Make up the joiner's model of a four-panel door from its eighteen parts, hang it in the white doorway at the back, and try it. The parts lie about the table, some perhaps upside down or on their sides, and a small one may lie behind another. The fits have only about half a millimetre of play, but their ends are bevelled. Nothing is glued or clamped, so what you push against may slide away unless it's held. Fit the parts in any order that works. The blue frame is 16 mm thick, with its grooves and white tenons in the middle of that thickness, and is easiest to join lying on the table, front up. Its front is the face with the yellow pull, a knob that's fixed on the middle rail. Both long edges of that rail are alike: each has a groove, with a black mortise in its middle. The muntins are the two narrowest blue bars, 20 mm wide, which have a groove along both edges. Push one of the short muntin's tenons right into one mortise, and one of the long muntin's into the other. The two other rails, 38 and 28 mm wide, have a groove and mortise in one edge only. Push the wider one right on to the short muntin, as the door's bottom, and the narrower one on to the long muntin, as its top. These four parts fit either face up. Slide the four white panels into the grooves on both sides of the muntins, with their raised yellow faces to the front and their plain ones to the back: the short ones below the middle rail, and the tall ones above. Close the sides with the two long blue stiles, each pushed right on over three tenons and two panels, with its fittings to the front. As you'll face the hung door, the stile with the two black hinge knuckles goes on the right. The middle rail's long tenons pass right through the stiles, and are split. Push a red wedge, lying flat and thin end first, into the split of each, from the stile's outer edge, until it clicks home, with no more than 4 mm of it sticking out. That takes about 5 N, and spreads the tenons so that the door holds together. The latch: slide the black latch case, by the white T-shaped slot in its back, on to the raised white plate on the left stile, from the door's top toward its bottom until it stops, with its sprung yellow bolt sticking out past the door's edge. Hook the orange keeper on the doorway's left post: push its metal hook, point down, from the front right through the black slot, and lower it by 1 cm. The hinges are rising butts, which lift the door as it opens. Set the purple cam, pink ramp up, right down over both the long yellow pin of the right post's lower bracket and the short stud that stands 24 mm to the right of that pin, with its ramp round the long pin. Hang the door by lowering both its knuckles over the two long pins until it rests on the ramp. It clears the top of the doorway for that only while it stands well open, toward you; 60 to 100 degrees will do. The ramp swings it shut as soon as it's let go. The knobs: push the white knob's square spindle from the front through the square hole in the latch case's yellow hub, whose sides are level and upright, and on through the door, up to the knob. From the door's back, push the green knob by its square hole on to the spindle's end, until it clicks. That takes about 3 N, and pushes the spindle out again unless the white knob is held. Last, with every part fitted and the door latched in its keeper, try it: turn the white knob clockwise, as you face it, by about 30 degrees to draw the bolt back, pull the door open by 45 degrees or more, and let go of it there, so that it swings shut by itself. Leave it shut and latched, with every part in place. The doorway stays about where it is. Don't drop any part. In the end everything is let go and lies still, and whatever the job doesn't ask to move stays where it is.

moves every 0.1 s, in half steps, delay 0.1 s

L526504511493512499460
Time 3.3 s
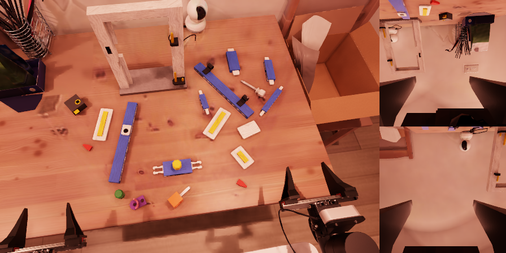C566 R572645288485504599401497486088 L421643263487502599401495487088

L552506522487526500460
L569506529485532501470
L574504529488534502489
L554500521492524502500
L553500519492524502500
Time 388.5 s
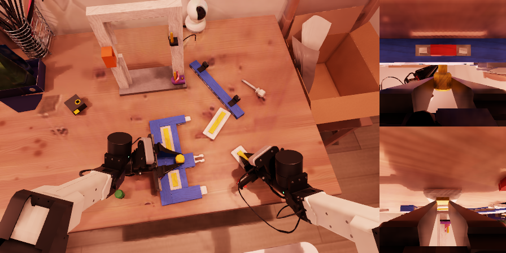C566 R543686306455565561419499441015 L495679301593533518480501598026

R501502497 L489534508495488512490
L489532508495488512490
R501502497 L489532508495488512490
R499502498 L490532507493488513490
L489534508493488513490
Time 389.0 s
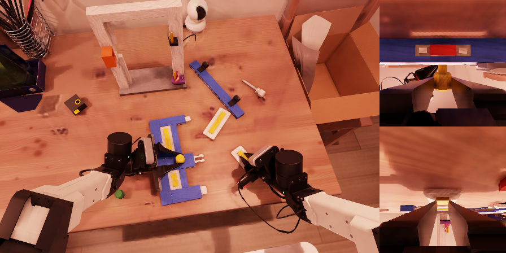C566 R543686306455565561419499441015 L495679301593533518480500598026

L489534508493488513490
L490532507493488513490
L489532508495488512490
R499478498 L488534504492490511490
R501452497 L489534501492490511490
R500430496500504500490 L489534501492490511490
R496414497501508502490 L490532503492490511490
R500442500501508502490 L490532503492490511490
R478484500496520500490 L489534501490490512490
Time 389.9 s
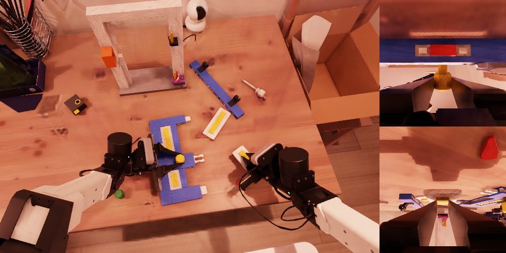C566 R543676303455568559419498441015 L495679301593533519480500598026

R451510501489530497490 L489534501490490512490
R436504502495540498490 L489534501490490512490
R437498501502544499490 L489534501492490511490
R458492506506536503490 L489534501492490511490
R460484501510534506490 L490532503492490511490
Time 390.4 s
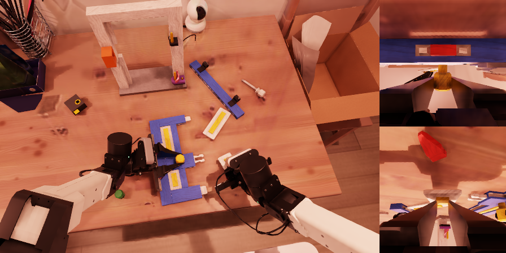C566 R530680298471575560410500457015 L495679301593533519480500598026

R446480492515534508490 L490534503490490512490
R448480491515530508490 L490534503490490512490
R461490494516528509490 L489534501490490512490
R468496494519526510490 L489534501492490511490
R470496498517520511490 L489534501492490511490
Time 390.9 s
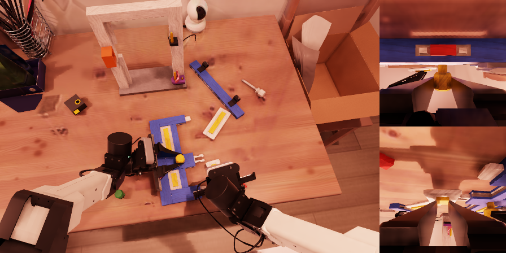C566 R520681293483571568404503473015 L495679301593533519480500598026

R482498509514514513490 L490534503492490511490
R491502516510510511490 L490534503490490512490
R495504516509508509490 L489534501490490512490
R496502514508506507490 L489534501492490511490
R494496514508506507490 L489534501492490511490
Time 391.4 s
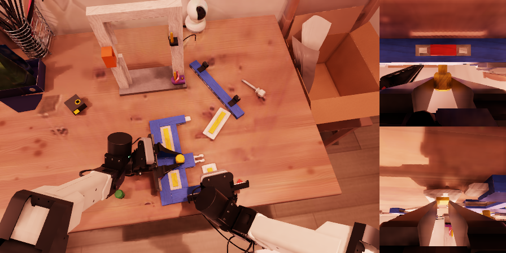C566 R518686292485568572402502478015 L495679301593533519480500598026

R490492512505506506490 L490532503492490511490
R488492507504504507490 L490534503489490510490
R484492504503504505490 L490534503489492510490
R480492501503502505490 L489532501492492511490
R484492504503502505490 L489532501492490511490
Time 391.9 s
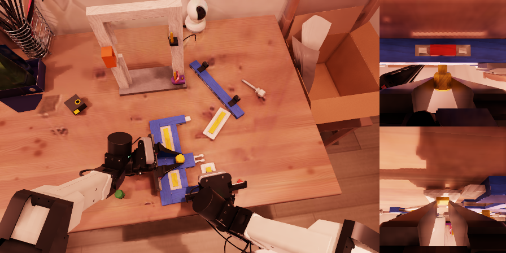C566 R516686292486566574402502480015 L495679301593533518480501598026

R491492505503502505490 L489534501492490511490
R494492505503502505490 L489534501492490511490
R494492505503502505490 L489532501492490511490
R494492505503502505490 L489532501492490511490
R494492505503502505490 L489534501490490512490
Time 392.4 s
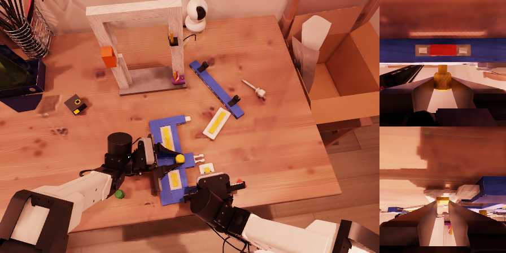C566 R516686292486566574402502480015 L495679301593533519480500598026

R494492505503502505490 L489534501489492510490
R494492505 L489534501489490510490
R497494506 L489532501492490511490
R497496504 L489532501492490511490
R499496503 L489534501490492512490
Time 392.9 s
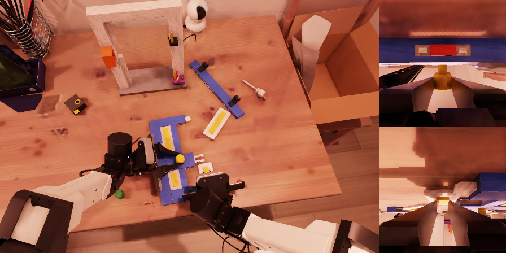C566 R515685292485565574402500480015 L495679301593533519480500598026

L489534501489492510490
L489534501492492511490
L489532501492490511490
L489534501492490511490
R501498502495500498490 L489534501492490511490
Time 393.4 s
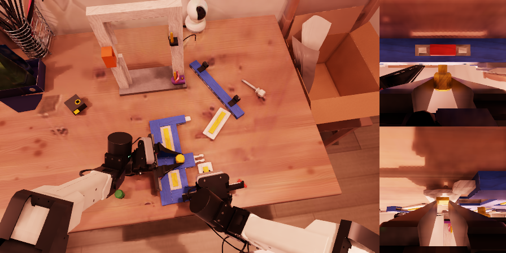C566 R515685293485565574402500480015 L495679301593533519480500598026

R500498500490500498490 L489532501492490511490
R496500497493498499490 L489532501492490511490
R495502496 L489534501491490509490
R494502497 L489534501489492510490
R494502497 L489532501489492510490
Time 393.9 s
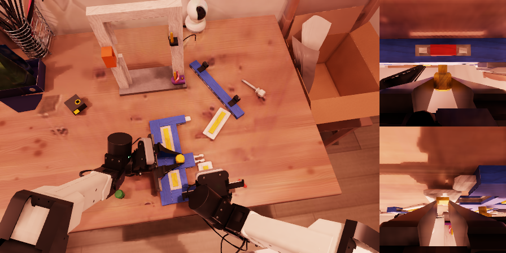C566 R515685293486567573402500481015 L495679301593533519480500598026

R493504495 L489534501492492511490
R493504495 L489534501492490511490
R491504496 L489532501492490511490
R491502496 L489534501492490511490
R491502496 L489534501492490511490
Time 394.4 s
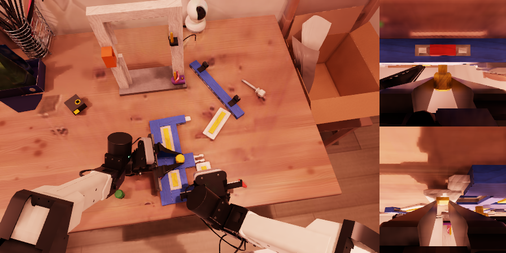C566 R513685293485567572402500480015 L495679301593533519480500598026

R491502496 L489534501492490511490
R494502497 L489532501490492512490
R495502498 L489534501489492510490
R496502497 L489534501492492511490
R496502497 L489532501492490511490
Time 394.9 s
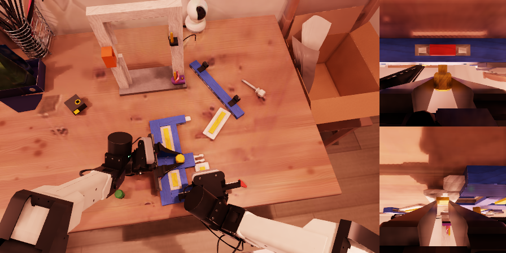C566 R512685292486568572402500481015 L495679302593533518480500598026

R496502497 L489532501492490511490
R496502497 L489534501492490511490
L489534501492490511490
L489532501491490509490
L489532501491492509490
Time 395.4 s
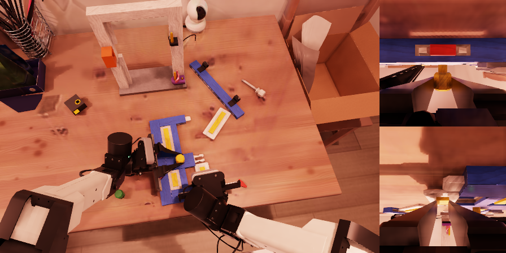C566 R512685292486567572402500481015 L495679301593533519480500598026

L489532501489492510490
L489532501489492510490
L489534501492492511490
L491532500492492511490
L489532501492490511490
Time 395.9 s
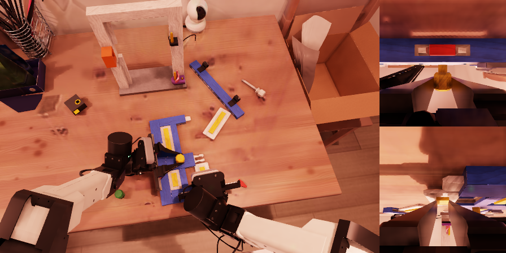C566 R512685292486567572402500481015 L495679302593533519480500598026

R492500497498500501509 L489534501492490511490
R487500498 L489534501492490511490
R487498498 L489532501492492511490
R482498496 L489532501492492511490
R478496496 L489534501492490511490
R488496499 L489534501491490509490
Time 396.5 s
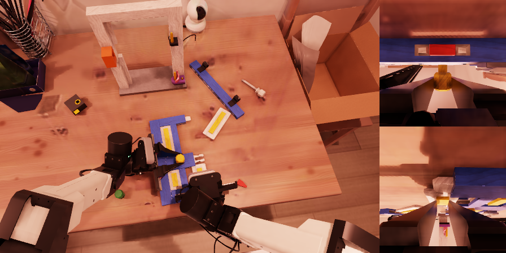C566 R509685291485568571402499480016 L495679302593533519480500598026

R494498501 L489532501491490509490
R492498502 L489532501489492510490
R495498503 L489532501490492512490
R495496503 L489534501492492511490
R494496501 L489534501492490511490
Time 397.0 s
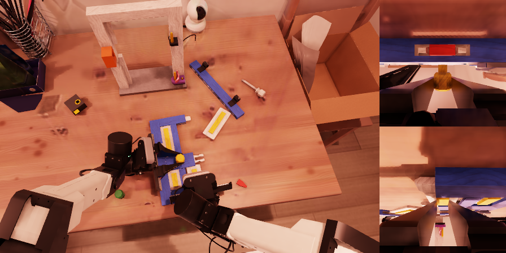C566 R506685291484569571402499479016 L495679302593533519480500598026

R496498500 L489532501492490511490
R496498502 L489532501492490511490
R495498503 L489534501491490509490
R496496502 L489534501491492509490
L489532501489492510490
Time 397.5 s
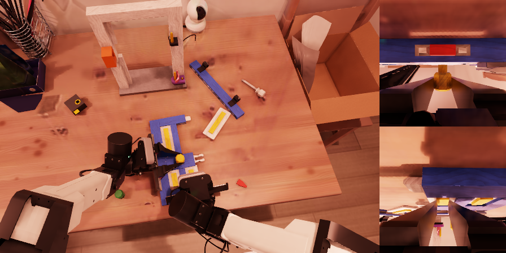C566 R503685290485568571402499480016 L495679302593533519480500598026

L489532501490492512490
L490532498492490511490
L490534498492490511490
L489534501491492509490
L489534501489492510490
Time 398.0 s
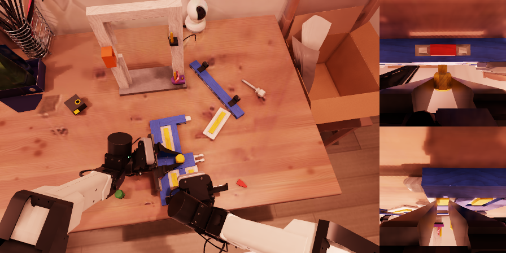C566 R503685290485568572402500480016 L495679302592533519480500598026

L489532501491492509490
L489532501492490511490
L489532501492490511490
R499498503500500500514 L489534501492490511490
R501498502500500500508 L489534501489492510490
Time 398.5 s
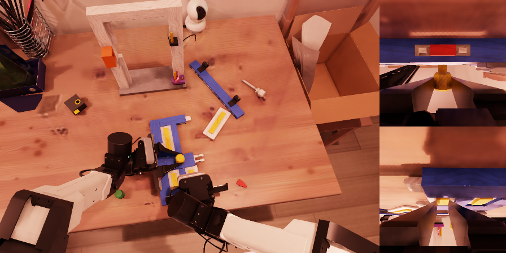C566 R503685290485568572402500480018 L495679302593533519480500598026

L489532501489492510490
R504504500 L489532501492490511490
R504504500 L490534498492490511490
R504504498 L489532501492490511490
R504478491 L489532501489492510490
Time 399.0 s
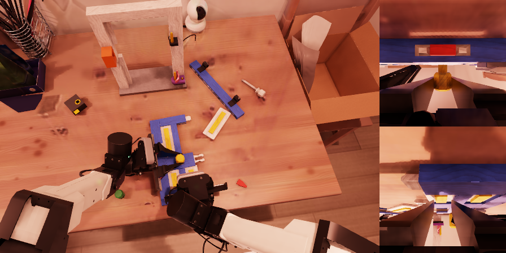C566 R503684291485568572402499480025 L495679302593533519480500598026

R508450485 L489534501489492510490
R522432500490510498500 L489534501491492509490
R538432516481520499500 L491532500492490511490
R558446524474528498500 L489532501492490511490
R568458523469532496500 L489534501492490511490
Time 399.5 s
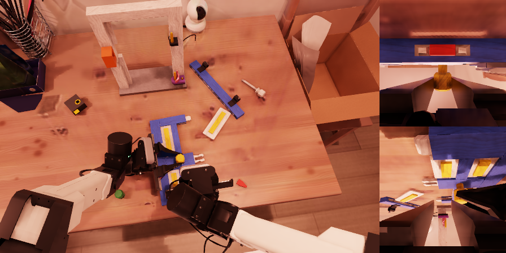C566 R507671292489573568401497487025 L495679302593533519480500598026

R574458515467532497506 L489534501491492509490
R577456509468532499506 L489532501489492510490
R556460525469532501500 L489532501489492510490
R537468544470534502500 L488534499492490511490
R513490559474528502500 L488532499492490511490
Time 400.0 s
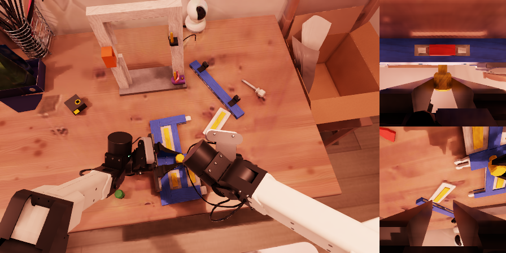C566 R520660299504587550401496514029 L495679302593533519480500598026

R501508563478522500500 L489532501492490511490
R493514565482520500500 L489534501489492510490
R497510542488514499500 L489534501489492510490
R504516543487514500500 L488534499489492510490
R507522555485516501500 L490532498492490511490
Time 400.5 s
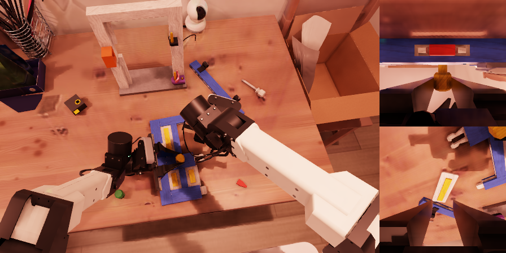C566 R519661313509593537405497530029 L495679302593533519480500598026

R509530568483520502500 L490532498492490511490
R511520542487516500500 L489534501491492509490
R515526537488514502500 L489534501489492510490
R517532545486516503500 L489532501489492510490
R522540554486518503500 L488532499492490511490
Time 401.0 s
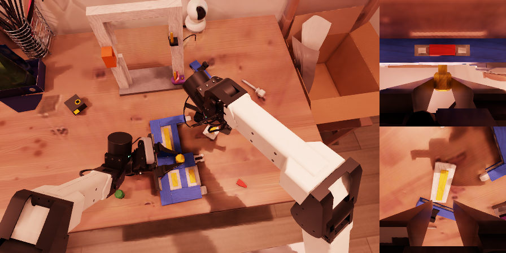C566 R520665326509596527409497542029 L495679302593533519480500598026

R520526530488514499500 L490532498492490511490
R518524518491510500500 L489534501492492511490
R513524516491510500500 L489534501489492510490
R518528522491510500500 L489532501491492509490
R520526517491510500500 L488532499492492511490
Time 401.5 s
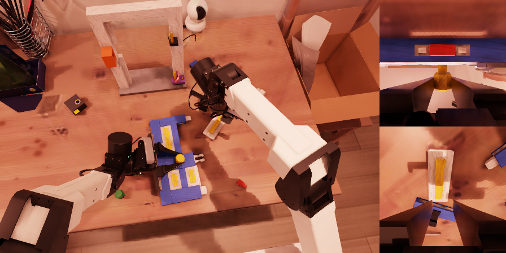C566 R524671335509598520414498550029 L495679302592533519480500598026

R515518510493508499500 L491532500492492511490
R507518505495504498500 L489532501491492509490
R504520500495504498500 L488534499491490509490
R507522501 L488532499492490511490
R508522503 L489532501491492509490
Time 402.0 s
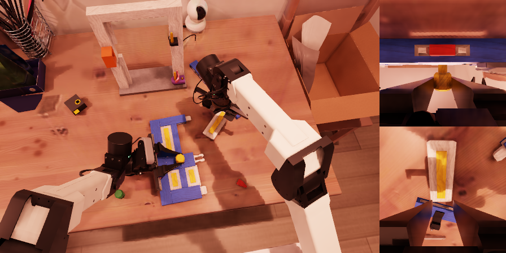C566 R526675338509598516416499554029 L495679302593533519480500598026

R509522504497504499500 L489534501489492510490
R506522503 L490532498489492510490
R505516502 L488532499492492511490
R504512498 L488532499492492511490
R503510496 L490534498492492511490
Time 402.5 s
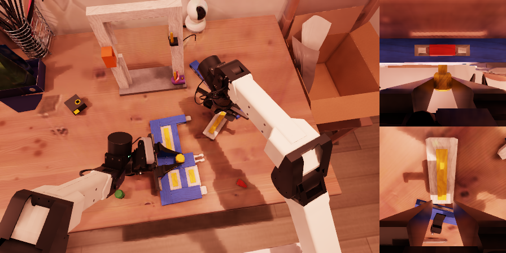C566 R527677338509598515417499555029 L495679302593533519480500598026

R504508498 L488534499491490509490
R504508498 L488532499489490510490
R504506498 L489532501489492510490
R504504498 L490534498489492510490
L490532498491492509490
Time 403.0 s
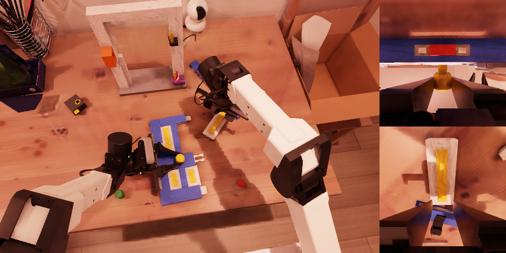C566 R527678338509598515417499556029 L495679302592533519480500598026

L490532498492492511490
L488532499491492509490
L490534498489492510490
R502514499 L490532498489492510490
R503526501 L490532498491492509490
R500520504 L488532499491492509490
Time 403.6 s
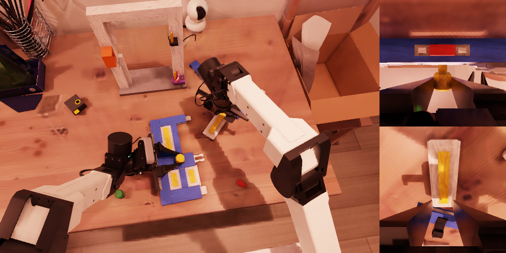C566 R528680338510599513417501556029 L495679302593533519480500598026

R499514507 L490532498491492509490
R498516505 L490532498489492510490
R500516504 L490532498489492510490
R500516504 L488532499489492510490
R500516504 L488534499491492509490
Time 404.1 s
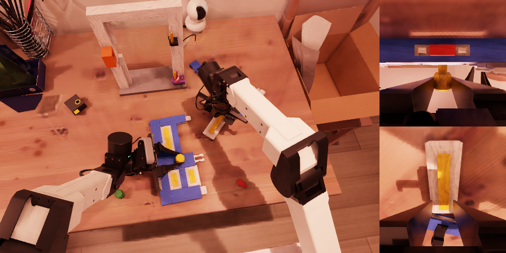C566 R528684338510599514417500556029 L495679302592533519480500598026

R499512503 L490534498491492509490
R499510503 L490532498492492511490
R499510503 L490532498492492511490
R499508503 L488534499491492509490
R499506503 L488534499489490510490
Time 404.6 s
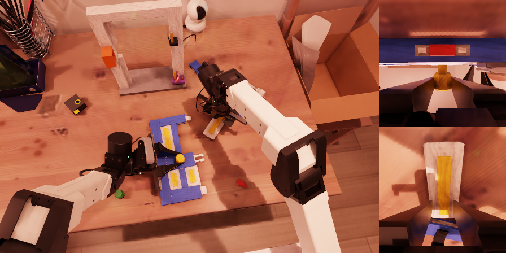C566 R528686338510599514417500556029 L495679302593533519480500598026

R499504503500500500471 L490532498489492510490
R501504502500500500471 L490532498489492510490
R501502502500500500483 L488534499489492510490
R501502502500498500485 L488532499491492509490
R501500502500500500486 L490532498491492509490
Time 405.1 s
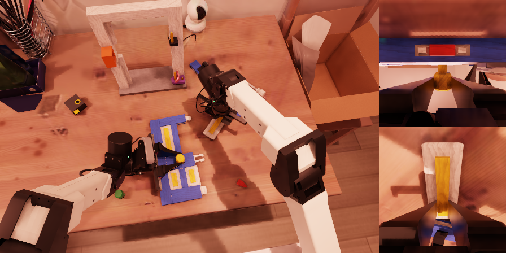C566 R528687339510599514417500556015 L495679302593533519480500598026

R500502500500500500486 L490532498491492509490
L490532498491492509490
L490532498491492509490
L488532499489492510490
L490532498489492510490
L490532498491492509490
L490534498491492509490
L490532498491492509490
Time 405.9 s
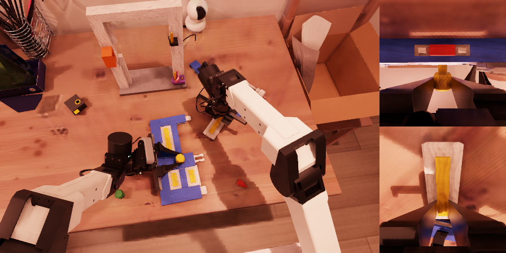C566 R528687339510599514417500556016 L495679302593533519480500598026

L488532499489490510490
R502476499 L488532499489490510490
R502452499 L490534498489492510490
R494428497500494500490 L488534499489492510490
R486418491500488500490 L488532499489492510490
R477446483500474500490 L490532498491492509490
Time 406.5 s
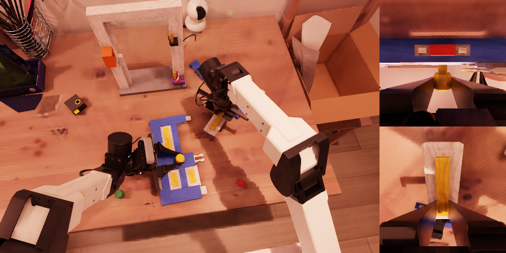C566 R528679339509598515417500555016 L495679302592533519480500598026

R468478478497464499490 L490534498491492509490
R463494481498458501490 L490532498491492509490
R460492485502458504490 L490532498491492509490
R461494487502458504490 L490532498489492510490
R459492487505458504490 L490532498489492510490
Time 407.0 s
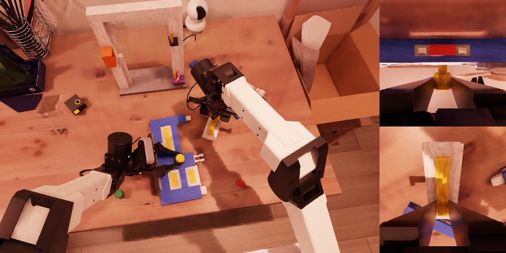C566 R522677334507599513405503531016 L495679302593533519480500598026

R460492485505458504490 L490534498489492510490
R460492485505456504490 L490534498491492509490
R460492485505456504490 L490534498491492509490
R461494482505458504490 L490532498491492509490
R464504483505462504490 L490532498489492510490
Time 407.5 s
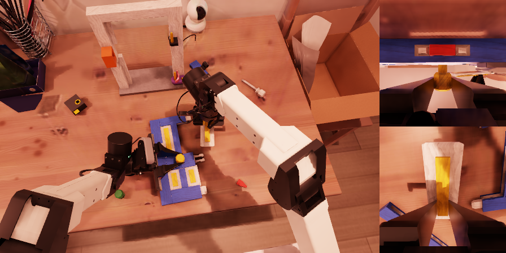C566 R515679330502599514400502499016 L495679302593533519480500598026

R468512487505466504490 L488532499489492510490
R477506494505478504490 L488534499489492510490
R483504502505488506490 L490534498492492511490
R487504505505496506490 L490532498492492511490
R487506505503498505490 L490532498492492511490
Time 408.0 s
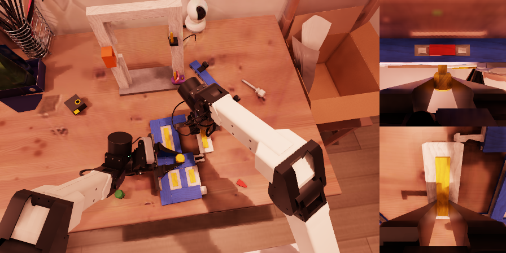C566 R512684327499599515402502482015 L495679302593533519480500598026

R488504504503498505490 L488534499491490509490
R490506503 L490534498491492509490
R485500501 L490532498489492510490
R480494501 L488532499489492510490
R475492500 L490534498489492510490
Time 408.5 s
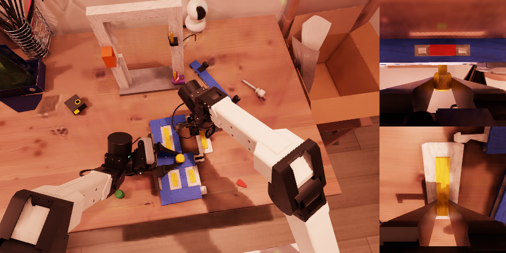C566 R511687328499599516402501481016 L495679302592533519480500598026

R475490500 L490534498491492509490
R481490499 L490532498491492509490
R487492500 L490532498489492510490
R489492501 L490534498489492510490
R490490503 L490532498489492510490
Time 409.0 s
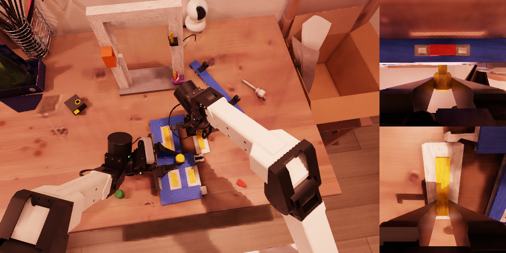C566 R509687327498599516402501481016 L495679302592533519480500598026

R492490502 L490532498491492509490
R491490500 L490534498491492509490
R491492500 L490532498491492509490
R494492501 L490532498489492510490
R496494502 L490532498489492510490
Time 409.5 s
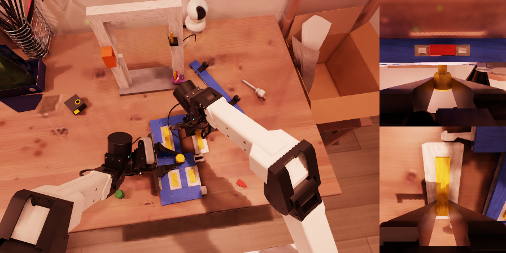C566 R508686327497599516402500481016 L495679302592533519480500598026

L490534498489492510490
L490534498491492509490
L490534498491492509490
L490532498491492509490
R498498501 L490532498489492510490
